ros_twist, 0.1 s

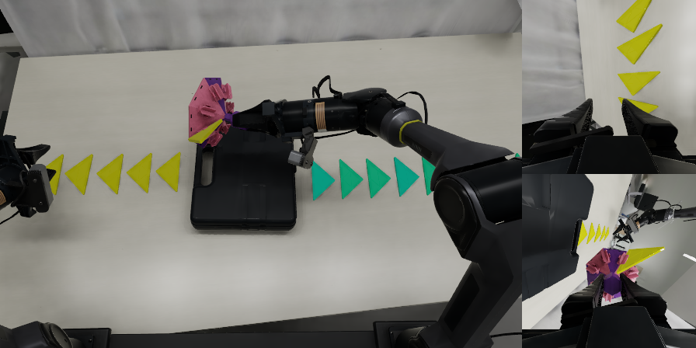R 377 -1 198, 12 94 -32, -37 35 86, 26. L 362 396 81, 80 -24 -56, -56 5 -83, 49. Camera -4 2 762, 44 -5 -90, -3 -100 4

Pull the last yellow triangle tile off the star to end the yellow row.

right_twist: {linear: {x: 0.000, y: 0.000, z: 0.000}, angular: {x: 0.00, y: 0.00, z: 0.00}}
right_gripper: {position: 0.000}
left_twist: {linear: {x: 0.042, y: -0.233, z: 0.163}, angular: {x: -0.29, y: -0.26, z: 0.01}}
left_gripper: {position: 0.022}
